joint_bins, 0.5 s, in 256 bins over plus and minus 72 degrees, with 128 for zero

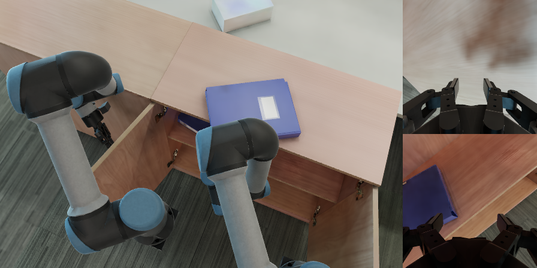R joints -141 -15 113 -212 -120 73, 407 87 -255, 58 -18 -79, -57 -78 -24, 85. L joints -137 -37 101 -103 -103 96, 234 576 -147, -39 -68 -62, -54 -37 75, 40. Camera -133 15 1213, 37 16 -91, 39 -92 0

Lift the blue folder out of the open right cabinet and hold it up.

132 157 69 117 127 97 255 128 128 128 128 128 128 119
